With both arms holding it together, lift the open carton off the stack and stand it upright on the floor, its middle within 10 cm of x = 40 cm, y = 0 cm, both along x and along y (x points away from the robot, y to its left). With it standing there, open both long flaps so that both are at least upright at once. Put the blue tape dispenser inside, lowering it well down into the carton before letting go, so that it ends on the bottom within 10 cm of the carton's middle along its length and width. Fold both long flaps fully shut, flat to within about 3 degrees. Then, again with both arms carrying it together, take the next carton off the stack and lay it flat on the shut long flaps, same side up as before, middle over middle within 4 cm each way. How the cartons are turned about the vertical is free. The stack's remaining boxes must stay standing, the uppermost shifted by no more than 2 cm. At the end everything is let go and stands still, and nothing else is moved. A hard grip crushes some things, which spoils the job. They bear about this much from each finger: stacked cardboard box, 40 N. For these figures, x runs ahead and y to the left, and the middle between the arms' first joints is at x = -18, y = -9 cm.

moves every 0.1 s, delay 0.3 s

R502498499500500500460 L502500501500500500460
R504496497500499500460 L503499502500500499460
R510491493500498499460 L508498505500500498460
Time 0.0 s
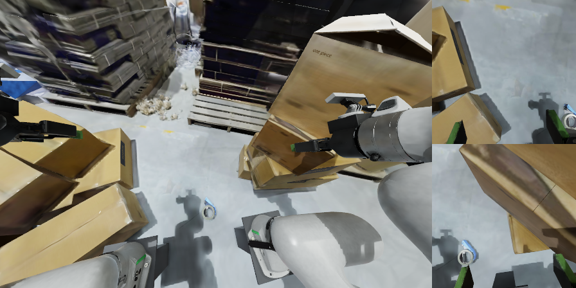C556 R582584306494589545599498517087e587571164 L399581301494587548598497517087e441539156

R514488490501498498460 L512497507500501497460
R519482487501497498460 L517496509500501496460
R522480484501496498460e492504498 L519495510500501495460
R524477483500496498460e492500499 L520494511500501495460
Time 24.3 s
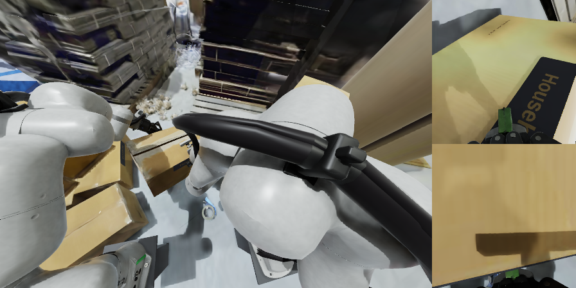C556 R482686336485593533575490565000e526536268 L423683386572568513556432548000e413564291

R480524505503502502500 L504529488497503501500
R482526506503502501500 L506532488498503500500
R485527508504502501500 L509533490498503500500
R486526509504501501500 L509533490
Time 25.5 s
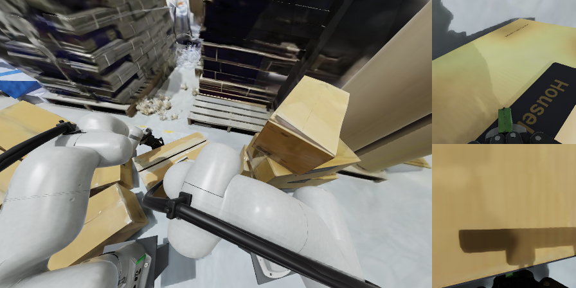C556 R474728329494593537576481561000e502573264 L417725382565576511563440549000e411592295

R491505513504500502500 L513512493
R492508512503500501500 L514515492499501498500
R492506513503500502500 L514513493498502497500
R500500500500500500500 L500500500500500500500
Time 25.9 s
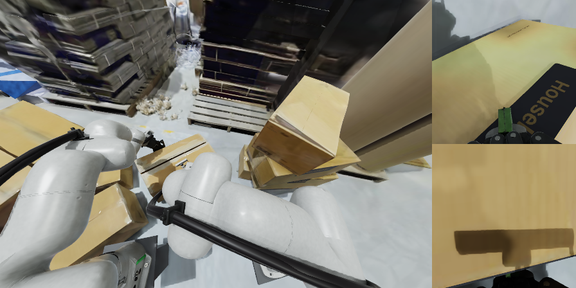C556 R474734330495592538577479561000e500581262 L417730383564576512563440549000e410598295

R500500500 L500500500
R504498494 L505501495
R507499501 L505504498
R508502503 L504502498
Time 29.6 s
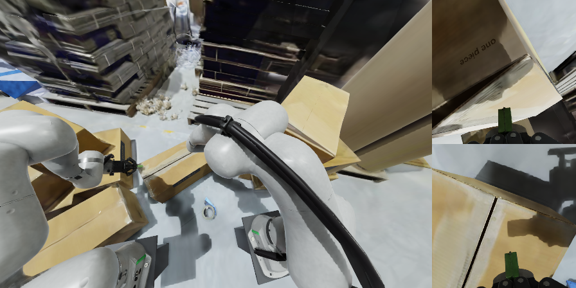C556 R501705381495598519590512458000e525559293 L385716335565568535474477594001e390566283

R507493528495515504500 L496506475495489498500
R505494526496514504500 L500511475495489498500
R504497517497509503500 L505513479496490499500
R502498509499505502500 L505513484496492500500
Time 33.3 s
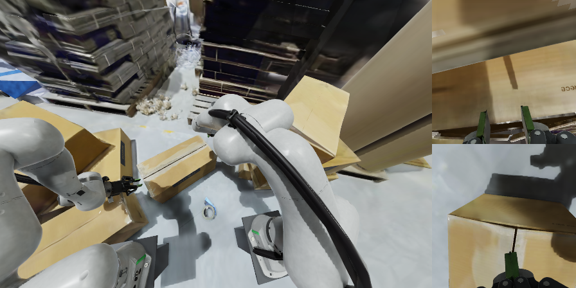C556 R503698398490599512580515442000e530562300 L389726311557570544440499580040e385567280

R492494492502482498500 L507500505
R492493493502483498500 L506500505
R493493493502483498500 L505499504
R492494493502482498500 L504494503
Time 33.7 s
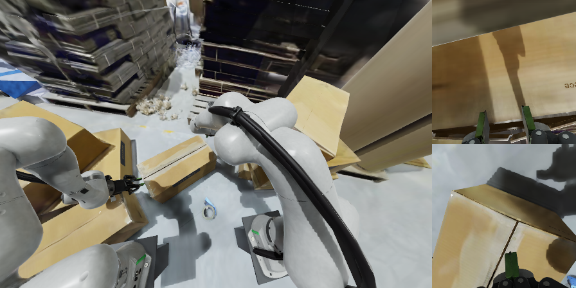C556 R500696395491599512593513466000e531559299 L392726313557570544440499580041e386567280

R492494492502482499500 L503489502
R492494493502482498500 L502483501
R493493493502482498500 L502480500
R492494493502482498500 L502479500
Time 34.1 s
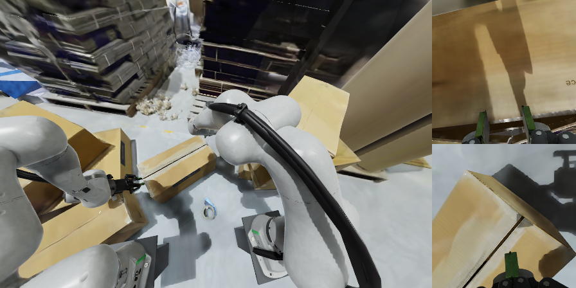C556 R496693392491599512599510495000e532556298 L393724314556570544440499580041e387564280

R492494492502482499500 L502479500
R493494493502483498500 L501481500
R493494494501486498500 L501483500
R494495495501490499500 L501488500
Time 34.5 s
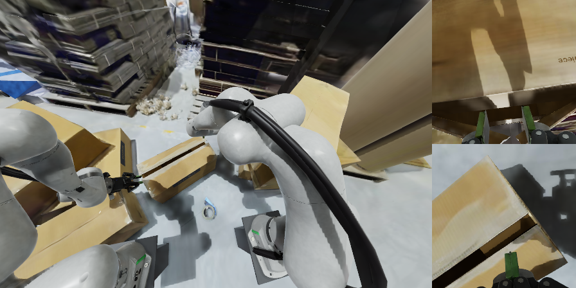C556 R493691390491599513598506518000e532554297 L393717314556570544440499580041e388558278

R495496495501489499500 L502491500
R496496495501488499500 L501492500
R494495495501488499500 L501491500
R495495495501489500500 L501494500
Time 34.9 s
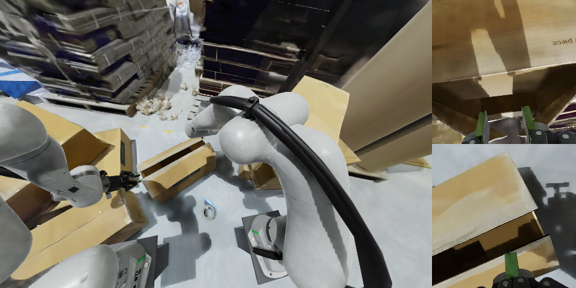C556 R490689388492599513593503537000e533552296 L393711314556570544440499580041e390553276

R495495495501489499500 L501498500
R497497496501492500500
R497497497501494500500
R498498497501495500500
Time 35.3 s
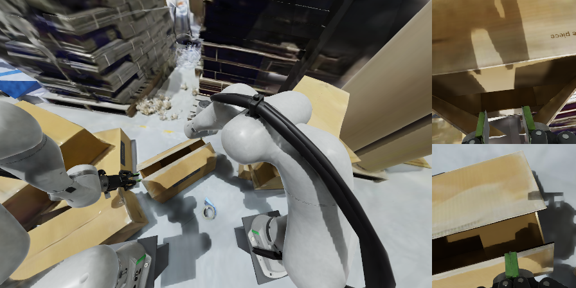C556 R488688386492599513584500554000e534551296 L393709314556570544440499580041e391551275

R498498498
R499499499
hold
hold
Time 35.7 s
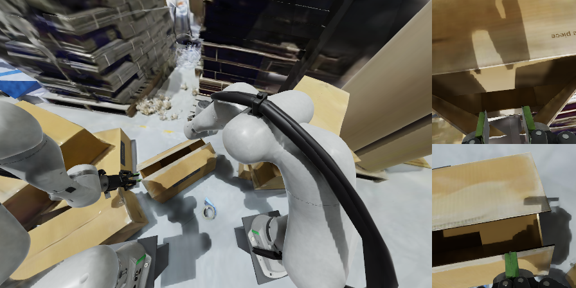C556 R487687385492599513581499559000e534550296 L393709314557570544440499580041e391551275

hold
hold
hold
hold
hold
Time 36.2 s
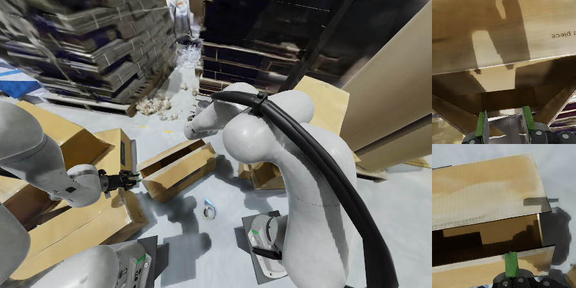C556 R487687385491599513581499559000e534550296 L393709314557570543440499580041e391551275

hold
L500500500500500500512
L500500500500500500512
L500500500500500500509
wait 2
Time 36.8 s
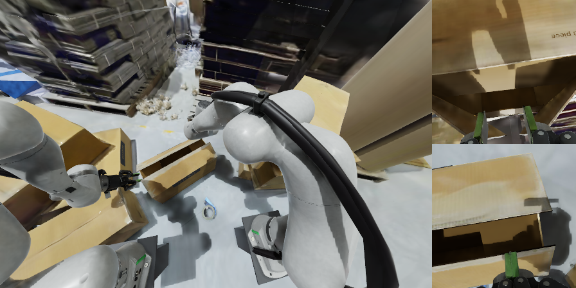C556 R487687385491599513581499559000e535550296 L393709314557570543440499580048e391551275

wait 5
L499499498
L497497496
R498506499501500501500 L494493491
R498512498 L492490487499500501500
R496524497504500503500 L496486483497502502500
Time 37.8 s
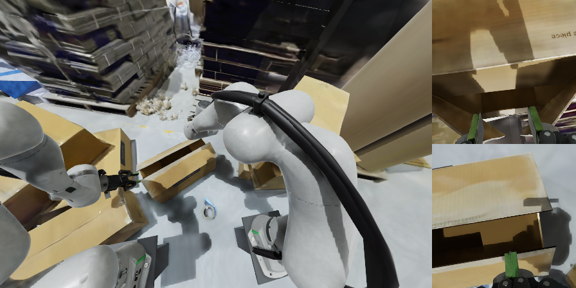C556 R487687385491599513581499559000e535550296 L393709314557570543440499580053e391550275

R495531498505500504500 L502486481495503503500
R494535500505500503500 L512486481493505505500
R495534502503500502500 L519487481492506506500
R493532507 L525487482490507507500
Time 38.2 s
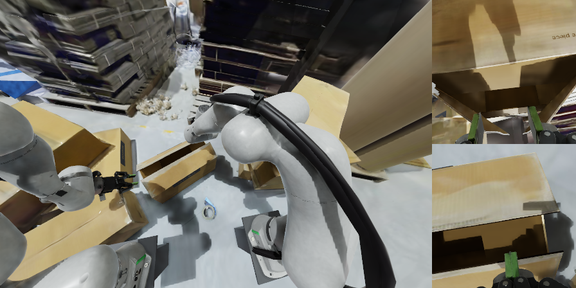C556 R486695384487598518581500559000e533554298 L391704308556572539442501581053e393545272

R493533508 L527487482490507507500
R493531511 L527488481489507508500
R491528510 L527488481490507508500
R490509512 L527489483490508508500
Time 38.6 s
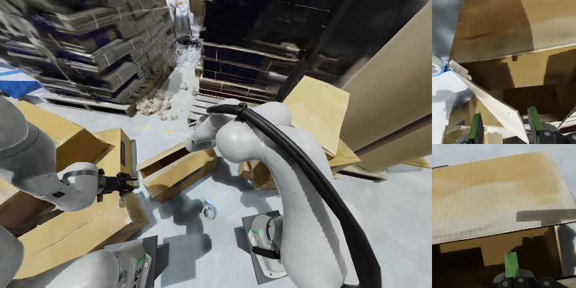C556 R484709385486597520581499559000e531564302 L401699301553581524450507586053e403537269

R489492515 L528490484491508507500
R487476519501500501500 L528496487492509508500
R486474519 L529499490493509508500
R492486511 L517501495495505506500
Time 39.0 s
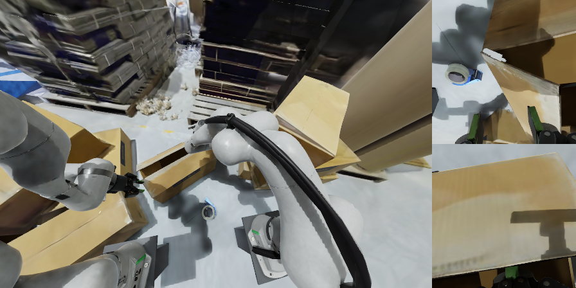C556 R481715389485597521581500559000e530572305 L411695295546588509458513590053e414530266

R490488513501500500500 L517503497497506506500
R487485519 L520505497497509507500
R488487516 L520505497497506506500
R488490516500500500500 L522506498496506507500
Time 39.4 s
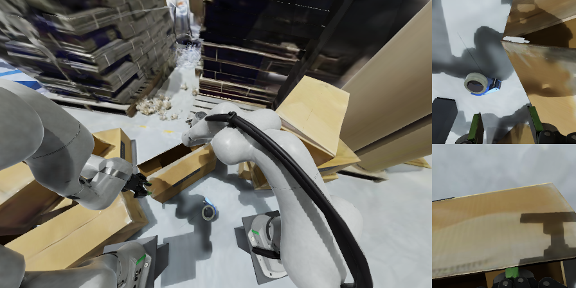C556 R476706395484596522581500559000e530570304 L421695292538592496467518593053e423528265

R485491521502500500500 L521507497497509507500
R479491529 L531510498495512509500
R479495528501500500500 L535510499495511510500
R479501527502500501500 L530510499495510510500
